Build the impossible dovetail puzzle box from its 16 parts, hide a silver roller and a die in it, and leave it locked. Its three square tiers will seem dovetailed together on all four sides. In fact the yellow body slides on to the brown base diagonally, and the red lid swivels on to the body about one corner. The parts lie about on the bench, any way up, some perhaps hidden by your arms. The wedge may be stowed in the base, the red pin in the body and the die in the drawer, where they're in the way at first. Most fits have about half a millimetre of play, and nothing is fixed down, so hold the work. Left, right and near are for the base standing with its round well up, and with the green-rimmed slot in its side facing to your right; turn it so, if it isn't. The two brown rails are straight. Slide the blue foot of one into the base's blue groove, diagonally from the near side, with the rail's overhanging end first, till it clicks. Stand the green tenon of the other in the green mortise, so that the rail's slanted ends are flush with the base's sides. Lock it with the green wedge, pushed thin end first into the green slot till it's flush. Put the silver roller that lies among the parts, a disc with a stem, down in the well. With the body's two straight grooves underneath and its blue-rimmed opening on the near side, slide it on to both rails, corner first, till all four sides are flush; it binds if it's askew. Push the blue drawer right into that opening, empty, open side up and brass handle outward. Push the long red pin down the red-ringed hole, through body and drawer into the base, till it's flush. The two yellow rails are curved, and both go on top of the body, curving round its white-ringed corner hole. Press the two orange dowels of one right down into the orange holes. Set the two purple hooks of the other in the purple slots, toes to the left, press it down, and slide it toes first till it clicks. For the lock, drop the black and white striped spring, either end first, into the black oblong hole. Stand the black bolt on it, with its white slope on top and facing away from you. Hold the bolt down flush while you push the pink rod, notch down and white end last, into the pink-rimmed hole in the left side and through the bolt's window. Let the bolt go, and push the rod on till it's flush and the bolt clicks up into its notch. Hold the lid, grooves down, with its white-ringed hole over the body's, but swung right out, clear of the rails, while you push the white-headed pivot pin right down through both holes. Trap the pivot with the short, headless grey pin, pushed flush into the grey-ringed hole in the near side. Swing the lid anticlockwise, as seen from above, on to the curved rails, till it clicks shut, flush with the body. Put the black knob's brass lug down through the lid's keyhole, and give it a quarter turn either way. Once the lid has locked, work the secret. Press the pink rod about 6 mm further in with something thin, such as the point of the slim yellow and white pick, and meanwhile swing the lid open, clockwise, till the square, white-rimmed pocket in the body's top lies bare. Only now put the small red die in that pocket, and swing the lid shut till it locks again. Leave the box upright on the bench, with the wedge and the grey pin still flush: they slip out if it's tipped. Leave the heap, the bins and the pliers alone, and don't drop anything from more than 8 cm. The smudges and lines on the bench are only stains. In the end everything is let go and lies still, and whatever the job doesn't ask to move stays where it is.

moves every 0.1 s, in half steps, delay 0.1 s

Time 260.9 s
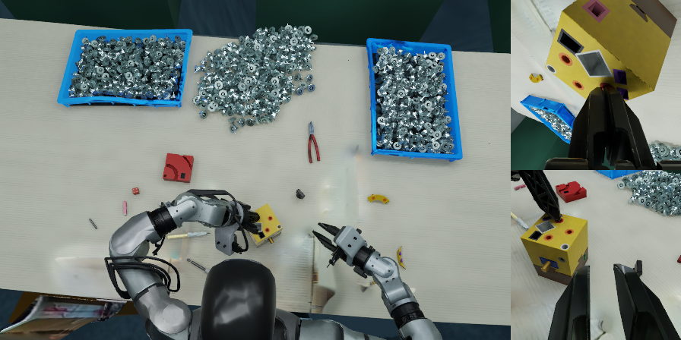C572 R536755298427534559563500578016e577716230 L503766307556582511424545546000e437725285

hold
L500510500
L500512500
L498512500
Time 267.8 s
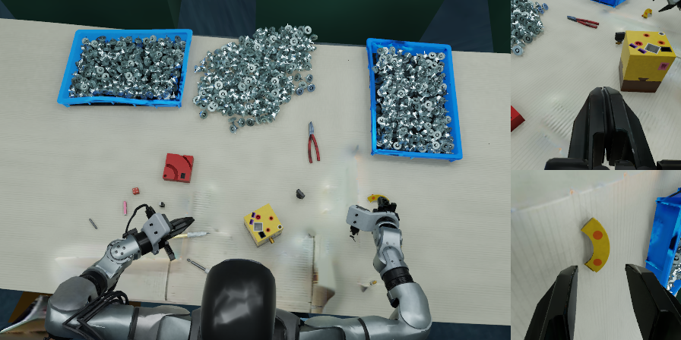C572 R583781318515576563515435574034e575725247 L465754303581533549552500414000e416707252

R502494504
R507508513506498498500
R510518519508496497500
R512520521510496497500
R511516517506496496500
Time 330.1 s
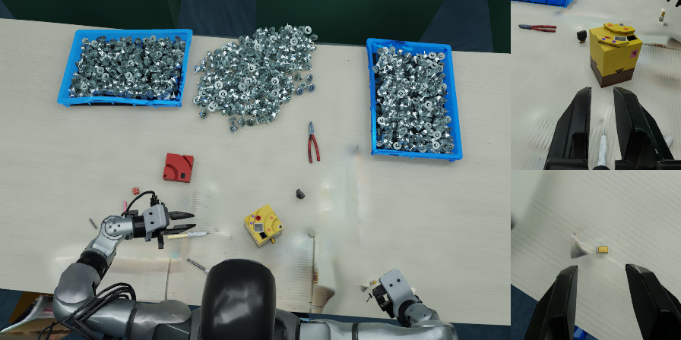C572 R577778265476586544588500548035e573696239 L466754302593533517518501402016e416713257

R504500496 L494500504
R504500496 L494500504
L494498502
L494498502
L494498502
L492498505
L492500505
L494498504
L494498502
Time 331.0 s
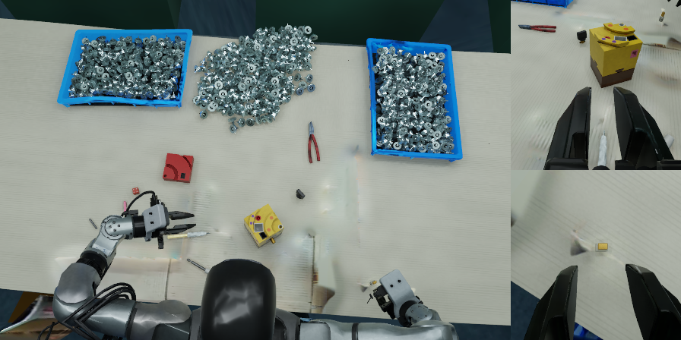C572 R577778264476587544588500548035e573696239 L466754302593533517518501402016e416713257

L494498502
L492498505
L492500505
L494498504
L494498502
L494498504
L494498504
L494498504
L494498504
L494498504
L494498504
R497510508500500500494 L494498504
R493518515500502500494 L492500505
R493522517 L492500505
R491520517500502500500 L494498502
R491514513 L496498502
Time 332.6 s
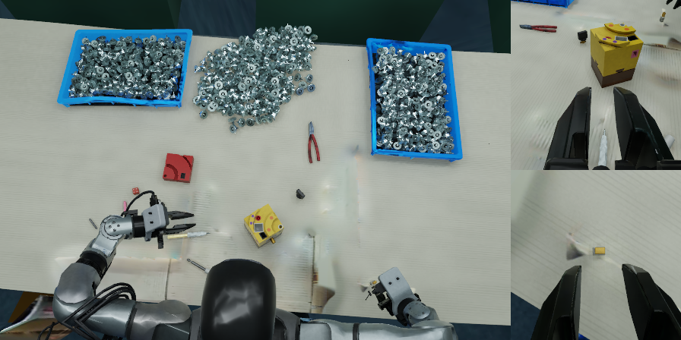C572 R577781266477587544589500546029e574697239 L466754303593533518519501402016e416713257

R491514511
R489514509 L496500502
R489516509 L496500502
R491514511 L496500502
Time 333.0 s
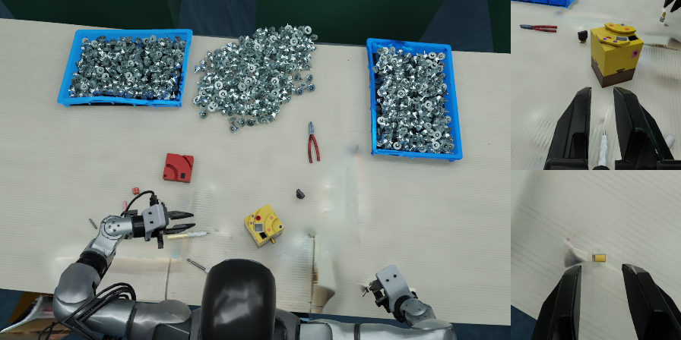C572 R577783267477587544589500545029e574699239 L465754303593533518519501402016e416713257

R493512511 L496500500
R495508506 L496498500
R494504504 L496500500
R494502504 L496500502
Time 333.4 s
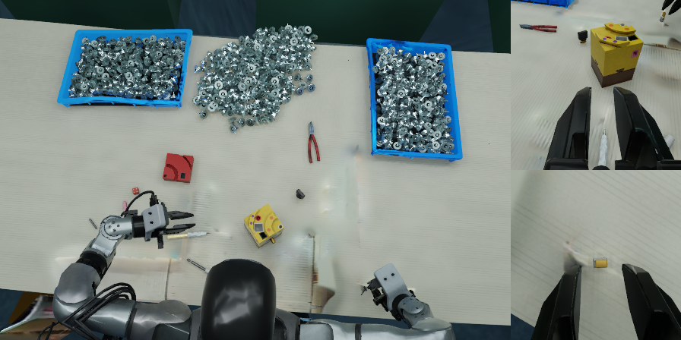C572 R576784268477587544589501545029e575700239 L465754303593533518519501402016e416713257

R494502504 L496500502
R494502504 L496500502
R494502504 L496500502
R494502504 L496500502
R494502504
R496502504
R498500502
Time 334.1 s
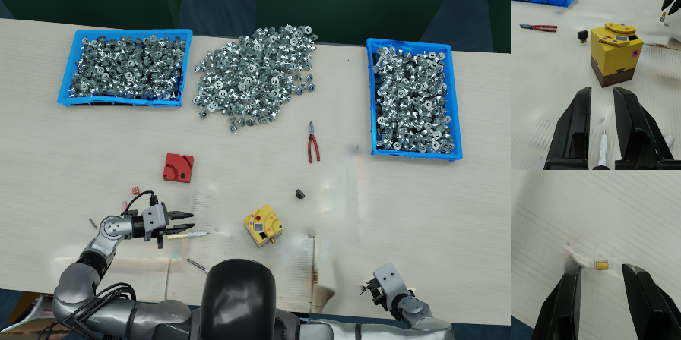C572 R576785268477587544589501545029e575700239 L465754303593533518519501402016e416713257

hold
hold
hold
R494500504
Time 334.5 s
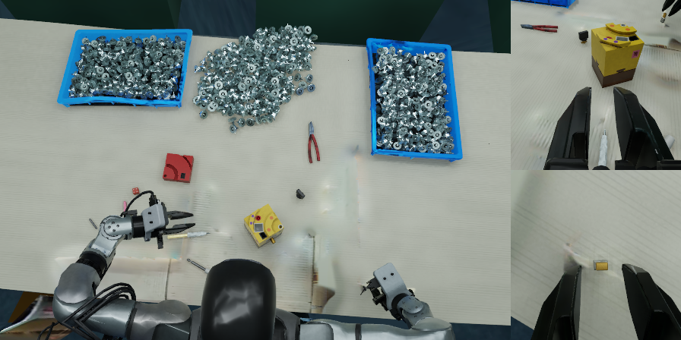C572 R576785268477587544589501546029e575700239 L465754303593533518519500402016e416713257

R493500507502496498500
R494502504500496498471
R496500502500498498471
R498500502500500500484
R498500500500500500493
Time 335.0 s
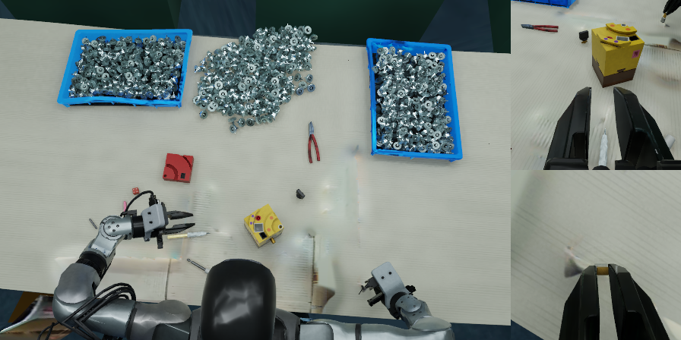C572 R575785269477587544588500547008e575700239 L465754303593533519519500402016e416713257

R500500500500500500493
R500500500500500500493
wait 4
R498476502
R494454502
R467444511501490512493
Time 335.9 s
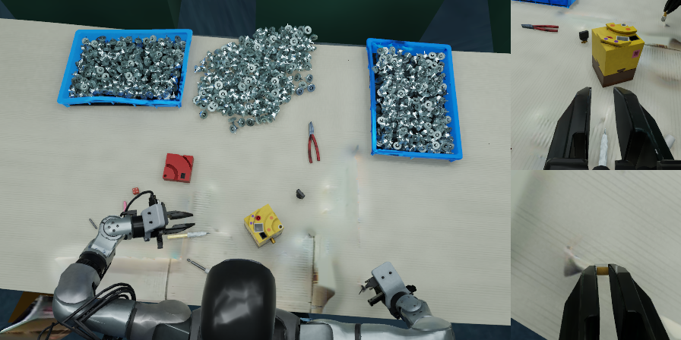C572 R576783269478587544588499548008e574699239 L465754303593533519519500402016e416713257

R441450515500482524493
R412460525501466532493
R395462535503456536493
R383468536503446536493
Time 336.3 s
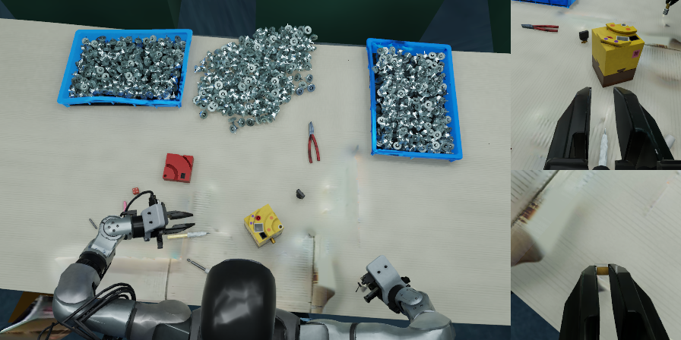C572 R565774272461583540580509559008e572693240 L465754303593533519519500402016e416713257

R380472534503440534493
R380472534504434528493
R384472534506430524493
R392470533507426515493
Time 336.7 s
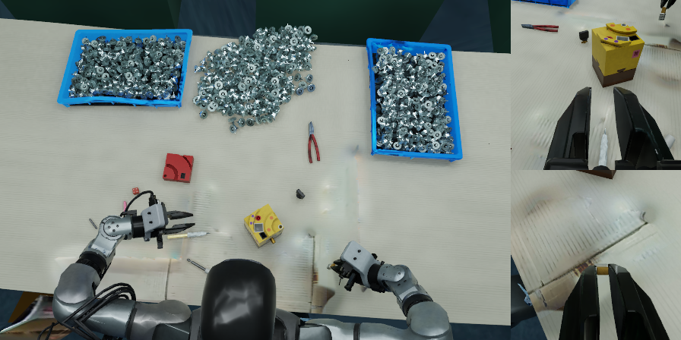C572 R545770279434571523551521583008e574699241 L465754303593533519519500402016e416713257

R399470535509424509493
R411468538512424499493
R419466539515426493493
R429466540519430484493
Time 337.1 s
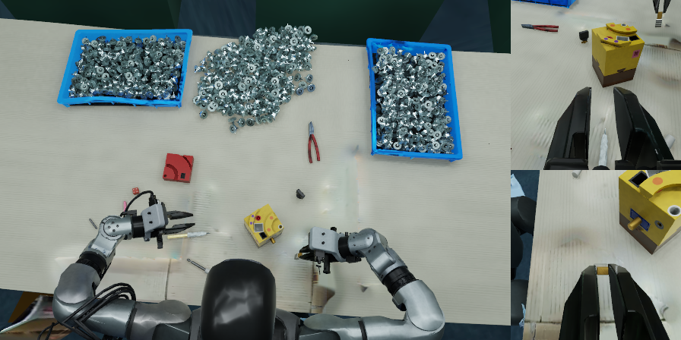C572 R525764285424565492506518598008e576712249 L465754303593533519519500402016e416713257

R431468540520432480493
R435476540524436472493
R435482542528440470493
R453494534524456474493
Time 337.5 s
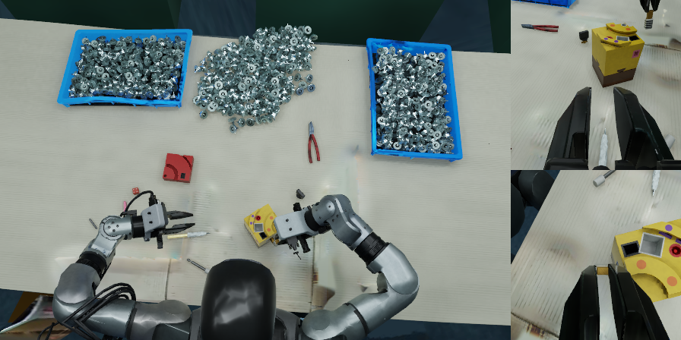C572 R512759291440575472465507593008e568719266 L465754303593533519519500402016e416713257

R468504525516472481493
R481506516511484487493e474480526
R481500512509488493493e480476522
R485496509508492499493
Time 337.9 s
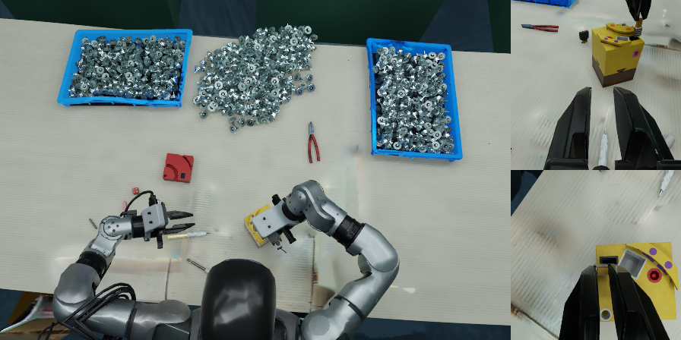C572 R507761295456584469450505586008e560718276 L465754303593533519520500402016e416713257

R486494503504494502493
R486488503504496504493
R486486505504496504493
R486486505504496504493
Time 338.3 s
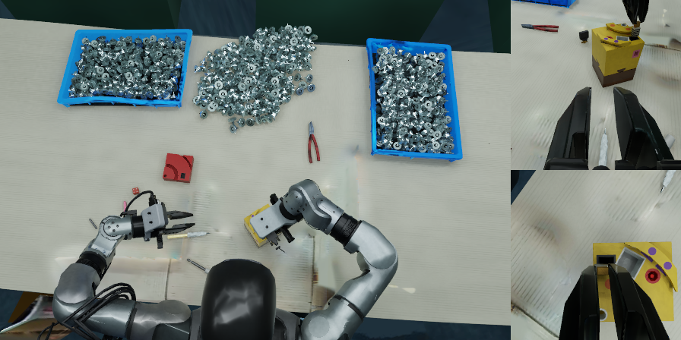C572 R507762295458585469449505586008e559717277 L465754303593533519520500402016e416713257

R488486505504496504493
R488484503504496504493
R488486503506496503493
R488486505506496503493
R488486505504496504493
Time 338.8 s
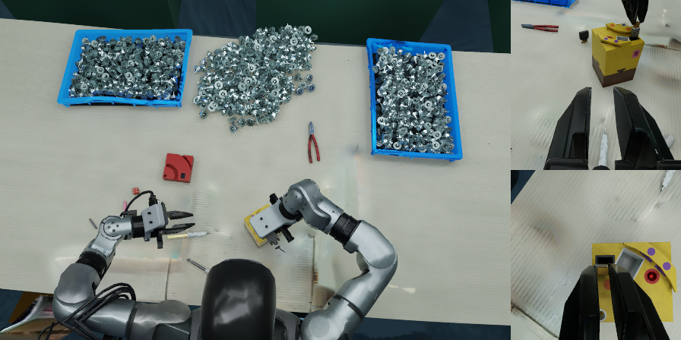C572 R507762295458585469449506586008e559717277 L465754303593533519520500402016e416713257

R488484505504498504493
R488484505504498506493
R488484505504496504493
R490484505504496504493
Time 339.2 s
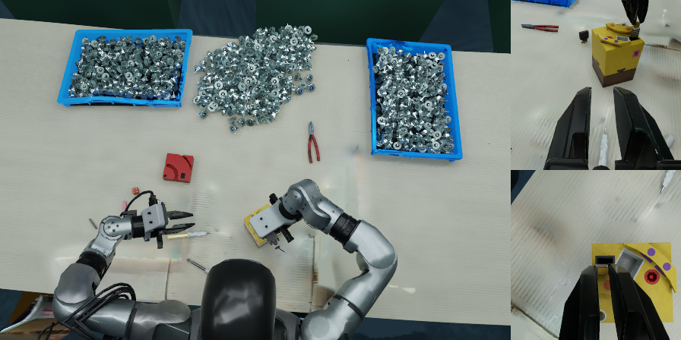C572 R506762295458585469449506586008e559717277 L465754303593533519520500402016e416713257

R488486505506496503493
R488486503506496505493
R490486505506498503493
R490486503504498504493
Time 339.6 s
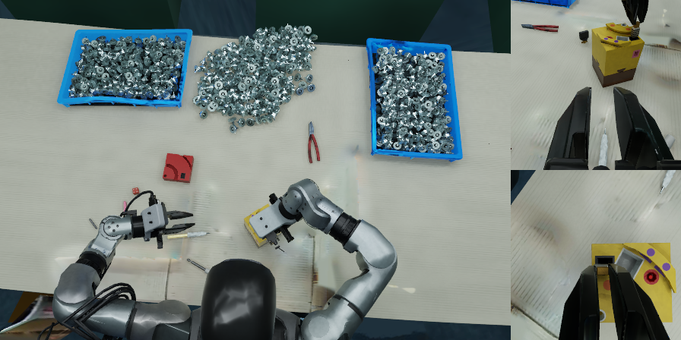C572 R506762296458585469448505585008e559717277 L465754303593533519520500402016e416713257

R490486505504498504493
R490486505504498504493
R490486505504498504493
R490486505504498504493
R490486505504498504493
R490486505504498504493
R490486505504498504493
R492490503
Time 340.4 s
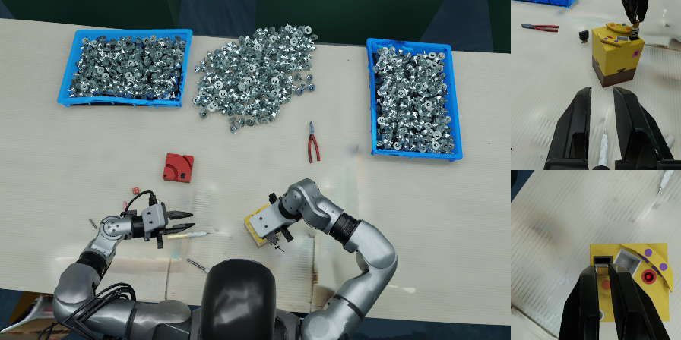C572 R506761296458586470448504586008e559716277 L465754303593533519520500402016e416713257

R494494499
R496496498
R496496498
R496496500
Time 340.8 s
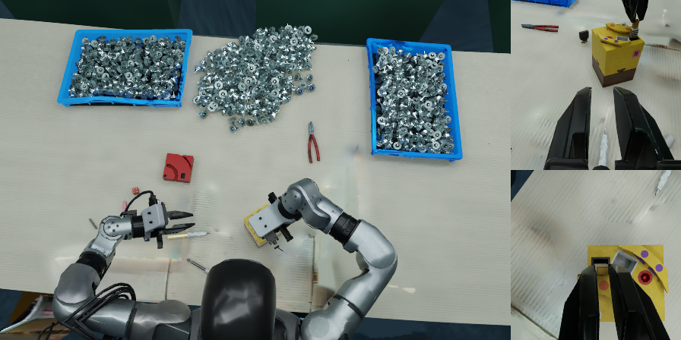C572 R506761296457586471448503585008e559716277 L465754303593533519520500402016e416713257

R496496500
R496502498500496500493
R494506499500494496493
R496508498500494496493
R500506500500496496493
Re496490504
Re496490502
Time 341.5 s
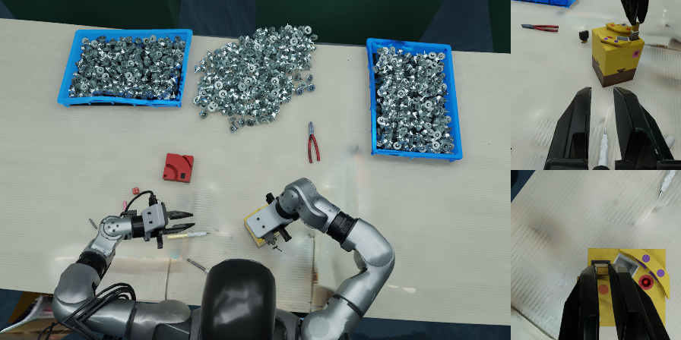C572 R505761296459586469446505584008e558716278 L465754303593533519520500402016e416713257

hold
hold
hold
hold
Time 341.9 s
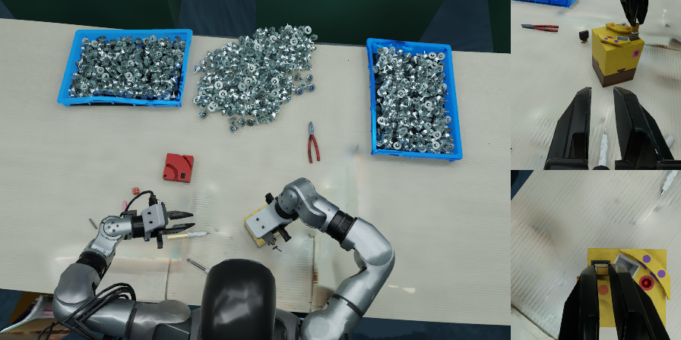C572 R505762296460586469446505584008e558715278 L465754303593533519520500402016e416713257

R500502500
R500504500502498502493
R500506500
R500508500
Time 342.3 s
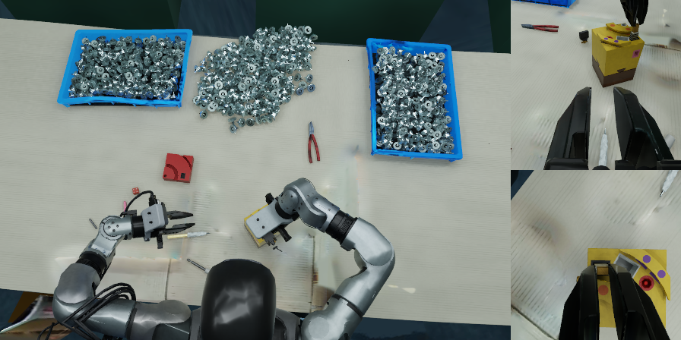C572 R505762296459586469445504584008e558715278 L465754303593533519520500402016e416713257

R500510500
R500512500e496490502
R500514500e496490504
R500516500
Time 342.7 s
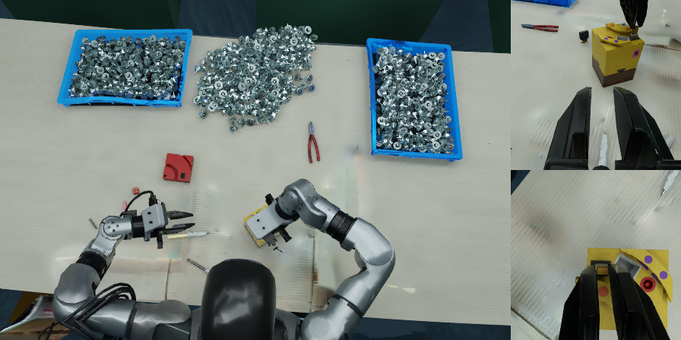C572 R505763296460586469444504583008e558715278 L465754303593533519520500402016e416713257

R500514500
R500514500
R500516500
R500514500
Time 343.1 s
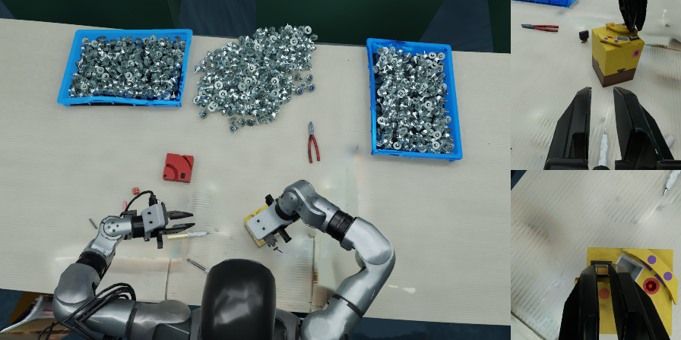C572 R505765296459586469445504583008e558715278 L465754303593533519520500402016e416713257

R500510500
R500506500
R500506500
R500506500
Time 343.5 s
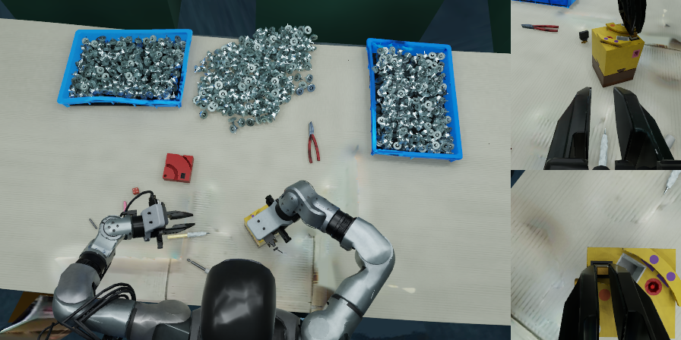C572 R505766296459586469445504583008e558715278 L465754303593533519520500402016e416713257

R500504500
R500504500
R500504500
R500504500
R500504500
R500504500
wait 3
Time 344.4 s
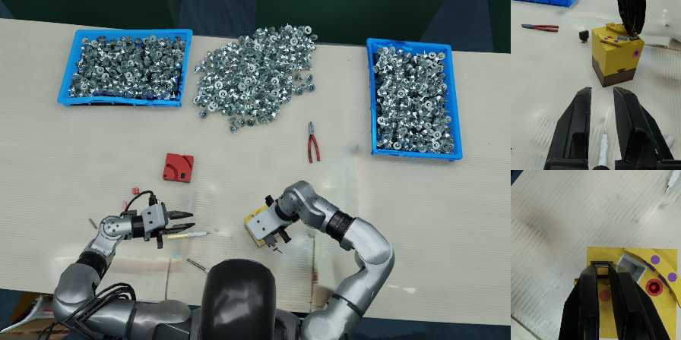C572 R505766296459586469445504583008e557716278 L465754303593533519520500402016e416713257

hold
R500500500498500500514
R500500500498500500509
R500500500500500500506
hold
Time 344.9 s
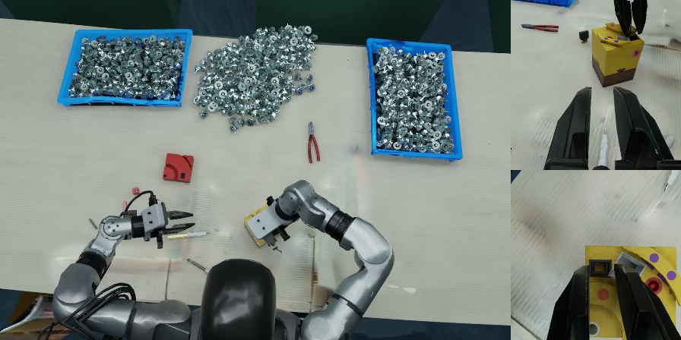C572 R505766296459586469445504584017e557716278 L465754303593533519520500402016e416713257

hold
hold
hold
hold
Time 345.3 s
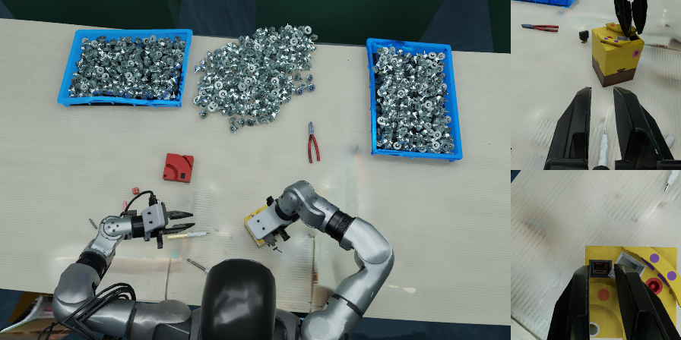C572 R505767296459586469445504584017e557716278 L465754303593533519520500402016e416713257

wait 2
R500476498
R502454498
R508450497494514519500
R510460495489526537500
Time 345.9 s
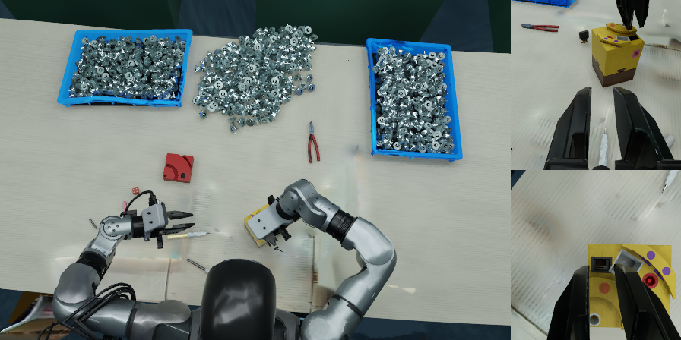C572 R506763296459586470446504584017e559714277 L465754303593533519520500402016e416713257

R522472496486542551500
R524474500489546557500
R539474507493554557500
R545472512497556556500
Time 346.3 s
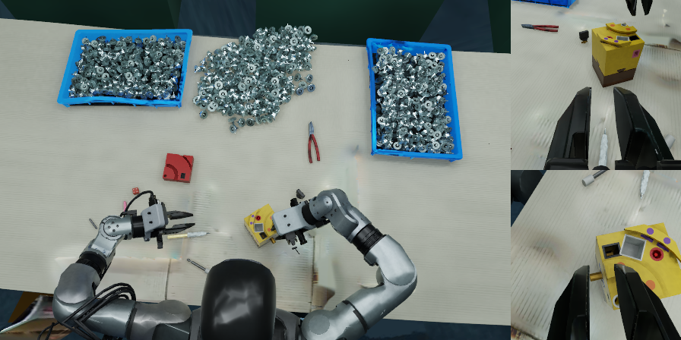C572 R512760295432570477470501595017e568715267 L465754303593533519520500402016e416713257

R564470517500562552500
R572470518504564550500
R576470518505560540500
R570470516507552534500
